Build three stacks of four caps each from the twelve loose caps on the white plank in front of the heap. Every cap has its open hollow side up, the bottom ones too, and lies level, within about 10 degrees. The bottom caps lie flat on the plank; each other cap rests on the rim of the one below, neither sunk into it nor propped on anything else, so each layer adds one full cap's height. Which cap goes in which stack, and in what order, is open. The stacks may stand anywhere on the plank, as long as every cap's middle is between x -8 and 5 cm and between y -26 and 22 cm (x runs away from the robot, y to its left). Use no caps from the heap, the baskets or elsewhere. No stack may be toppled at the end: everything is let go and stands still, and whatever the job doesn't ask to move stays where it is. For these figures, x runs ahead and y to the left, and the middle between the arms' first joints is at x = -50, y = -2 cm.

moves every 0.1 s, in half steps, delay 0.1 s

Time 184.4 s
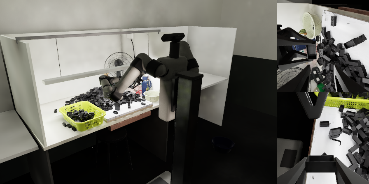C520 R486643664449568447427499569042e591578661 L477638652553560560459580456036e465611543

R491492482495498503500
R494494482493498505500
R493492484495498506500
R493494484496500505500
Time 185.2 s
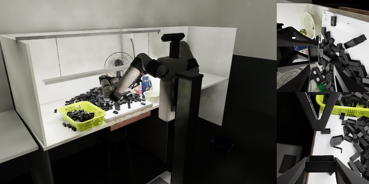C520 R484642661447563444427498568042e591579661 L477638652553560560459580456036e465611543

R495498491
R495500491
R495504491
R494504492
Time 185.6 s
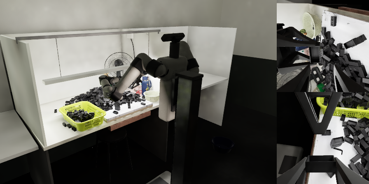C520 R483642659447563443426498568042e591580661 L477638652553560560459580456036e465611543

R495506491
R495506491
R496508492
R497506495
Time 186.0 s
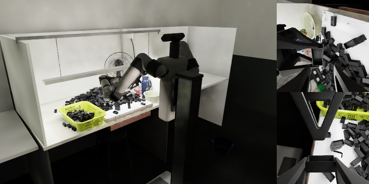C520 R482642658446562443426498567042e590580661 L477638652553560560459580456036e465611543

R500504497
R500504497
R501504498
R501504498
R503504500
R503504500
R503504500
R503504500
R503504500
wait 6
L503504505
L507506511
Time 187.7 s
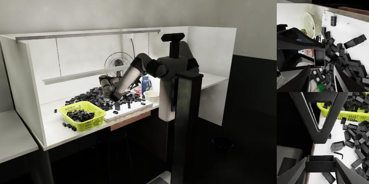C520 R481643657446562442426498567042e589581661 L477638652553560560459580456036e465611543

L510508513
L507508511
L505506509
L504508511
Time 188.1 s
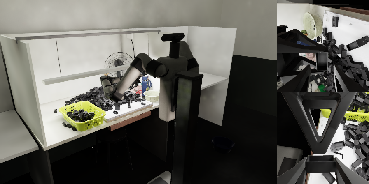C520 R481643657446562442426498567042e589581661 L479639654553560560459580457036e466613545

L504506508
L502506507
L502506507
L503508505
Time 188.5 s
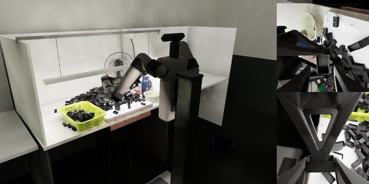C520 R481643657446562442426498567042e589581661 L480640656553560560459580457036e467613546

L503508505
L502508504
L503508505
L503508505
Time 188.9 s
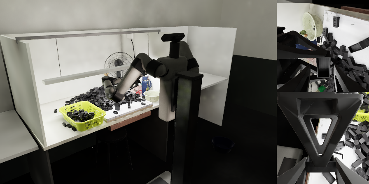C520 R481643657446562442426498567042e589581661 L481641657553560560458580457036e467614547

L503510505
L502510504
L502510504
L503508505
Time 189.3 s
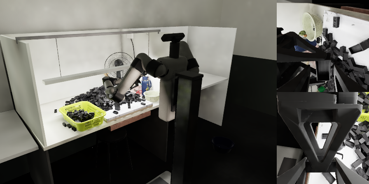C520 R481643657446562442426498567042e589581661 L482642658553560560458580456036e468615548

L502506504
L502504501
L498504499
hold
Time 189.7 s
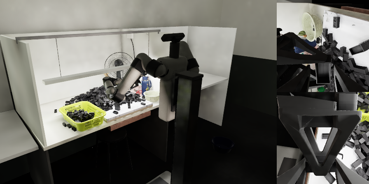C520 R481643657446562442426498567042e589581661 L483643659553560560458580456036e468615549

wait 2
L497504500500498500495
L494504501500500500495
L494502501500500500490
L497500500500500500490
L498498499500500500490
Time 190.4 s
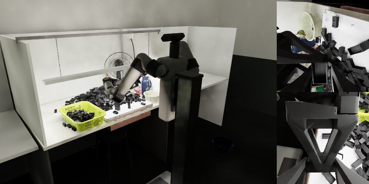C520 R481643657446562442426498567042e589581661 L482644659553560560460580456025e469616549

L498498499499500502490
L498498499500500503490
L498498499500502503490
L497500497499500502495
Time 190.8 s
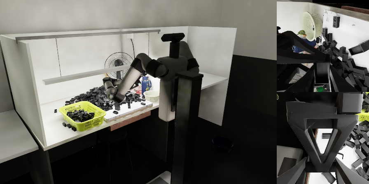C520 R481643657446562442426498567042e589581661 L482643659553560560460580456021e469616549

L497500497499500502495
R500498500500500500517 L492492491500500500495
R500498500500500500517 L486486483500500500505
R500500500500500500511 L481480479
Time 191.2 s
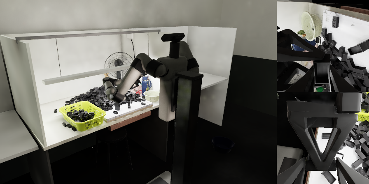C520 R481643657446562442426498567052e589581661 L482644658553560560460580455021e468615548

R503496503 L480480481495502506500
R508490506 L473484480491500511500
R509486510 L472490477488500514500
R511484515 L478496476488500511500
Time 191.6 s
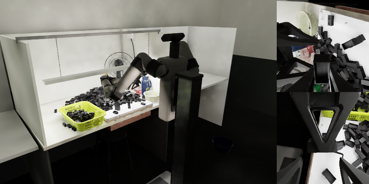C520 R482643657446562443426498567057e590581661 L477641654550565558457576452021e465611545

R509484510 L483496480490500509500
R514484509501500498500 L483498486491500511500
R521482509507500495500 L486502486492502509500
R525482510508500494500 L486506486491502508500
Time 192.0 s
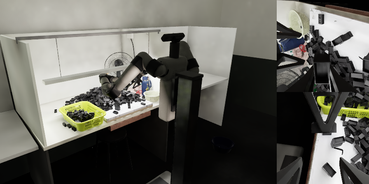C520 R485641660447564444426498567057e592579661 L474642651546571553453570447021e463607543

R528488513508500491500 L484508484490500509500
R528492513508500491500 L482510485491500508500
R529490512508500491500 L482510485491500508500
R525490510509500492500 L485510487491500508500
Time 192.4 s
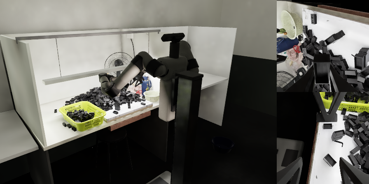C520 R489639662450569448427498568057e595573661 L471644649542576549449565443021e462604543

R524500515508500491500 L485510487491500508500
R522506518508500491500 L483514486491500508500
R523510519509500489500 L480516486491498508500
R525510520510500491500 L483516486488498508500
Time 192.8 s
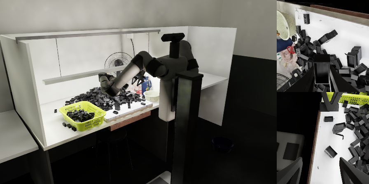C520 R493639665454574452426498568057e596570660 L469646647539580545446560440021e462603543

R525508523509500492500 L480516486490500509500
R525508523508500491500 L479514488491500508500
R523508522508500491500 L479516488490500509500
R516506516505500494500 L488510490494500508500
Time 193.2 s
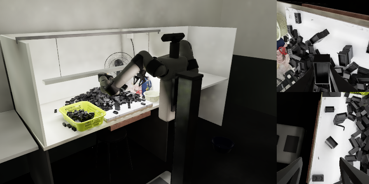C520 R497640669458579456426498567057e597568660 L466649645535585540445553436021e461602543

R516510518506502492500 L489508491494500508500
R519514521508500491500 L488512490491500508500
R521514525508500491500 L486516488490500509500
R519514527508500491500 L481516492492498509500
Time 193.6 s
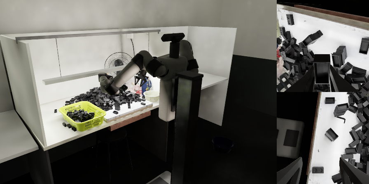C520 R500642672461583460426498567057e597568660 L465651643532588536442548434021e461601544

R519516524509500489500 L482518490491498508500
R519516524509502489500 L483518489490500509500
R518514523508502491500 L484516492490500509500
R511508515505500494500 L490506497495500506500
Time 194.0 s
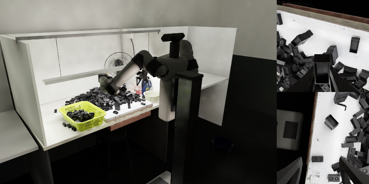C520 R504645678466588466427498568057e597567660 L463655641527591531440541431021e461600544

R510510513505500494500 L490508497495500506500
R512514517506500492500 L489514494492500506500
R515518523508500491500 L488518493491500508500
R515518523508500491500 L487516494492500509500
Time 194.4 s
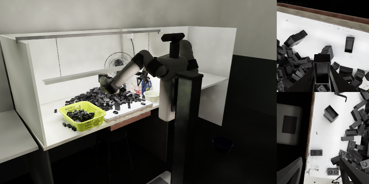C520 R506648681470591470427498568057e597567660 L461658640524593527439536429021e461600545

R513518522508500491500 L487514494491500508500
R513518522508500491500 L485516493490498509500
R513518522509500489500 L485516493491498511500
R508510512505500494500 L493508496495500506500
